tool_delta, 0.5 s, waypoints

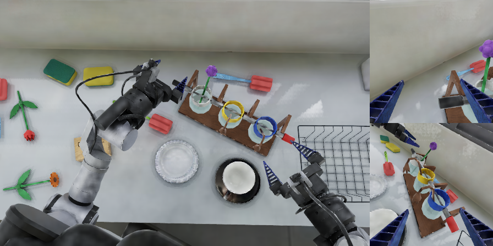R 265 779 130, -45 35 82, 74 -37 56, 93. L -41 804 400, 55 28 78, 82 -2 -57, 103. Camera 1002, 0 96 27, 100 0 0

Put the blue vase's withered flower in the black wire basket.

R501500527500501500443
